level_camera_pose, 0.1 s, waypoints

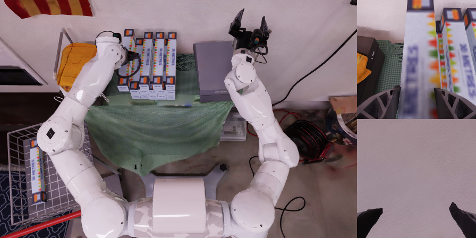R 272 644 671, 25 -16 95, 94 29 -20, 88. L -234 829 631, 0 82 57, 100 0 1, 37. Camera 1024, 0 93 38, 100 0 0
R568661418525484595594529480088 L442707408500582557600500501037

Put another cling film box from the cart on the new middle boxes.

L443709412500582557600500500000
